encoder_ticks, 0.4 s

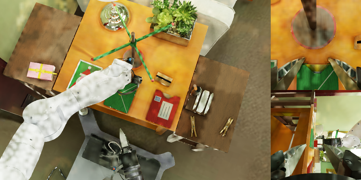R joints -83 -63 0 -60 -43 24 -58, 296 29 35, 78 62 -7, 5 5 100, 65. L joints 44 -76 -28 -50 -95 45 46, 543 114 15, 26 1 -97, 3 -100 0, 76. Camera 224 -60 1336, 20 9 -98, 39 -92 0
1105,1327,2053,1364,1557,2319,1394,65,2546,1181,1732,1481,966,2564,2575,76

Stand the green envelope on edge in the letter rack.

1105,1327,2053,1364,1557,2319,1394,64,2595,1256,1756,1321,890,2518,2663,76
